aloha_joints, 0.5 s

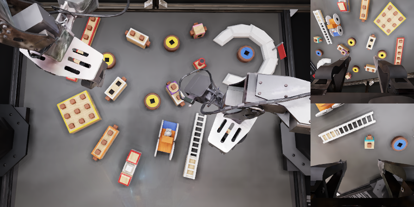R joints -10 -3 18 7 81 24, 23 -174 170, -16 -8 -98, 81 -58 -8, 55. L joints 25 -6 5 -7 81 -44, 123 133 261, -4 -22 -97, 39 90 -22, 49. Camera 3 0 712, 14 0 -99, 0 -100 0
[0.436, -0.103, 0.079, -0.118, 1.407, -0.759, 0.88, -0.176, -0.044, 0.321, 0.114, 1.418, 0.420, 0.98]

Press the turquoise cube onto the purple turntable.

[0.436, -0.103, 0.079, -0.117, 1.407, -0.759, 0.90, -0.176, 0.128, 0.412, 0.075, 1.286, 0.387, 1.00]
